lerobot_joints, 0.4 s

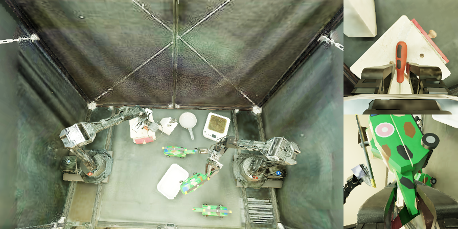R joints -32 -6 58 80 79 -69, -66 -186 174, -83 48 -26, 37 12 -92, 22. L joints 39 6 16 1 68 70, 235 185 133, 2 1 -100, -85 53 -1, 18. Camera -216 -3 1244, 43 1 -90, 3 -100 0
{"right_j1.pos": -31.6, "right_j2.pos": -6.2, "right_j3.pos": 57.8, "right_j4.pos": 80.0, "right_j5.pos": 78.7, "right_j6.pos": -68.5, "right_grip.pos": 36, "left_j1.pos": 39.1, "left_j2.pos": 5.6, "left_j3.pos": 15.9, "left_j4.pos": 0.8, "left_j5.pos": 67.8, "left_j6.pos": 69.9, "left_grip.pos": 29}

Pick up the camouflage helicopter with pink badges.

{"right_j1.pos": -24.7, "right_j2.pos": -13.2, "right_j3.pos": 63.4, "right_j4.pos": 93.9, "right_j5.pos": 72.6, "right_j6.pos": -53.2, "right_grip.pos": 0, "left_j1.pos": 38.9, "left_j2.pos": 5.6, "left_j3.pos": 16.0, "left_j4.pos": 0.1, "left_j5.pos": 67.6, "left_j6.pos": 70.6, "left_grip.pos": 100}
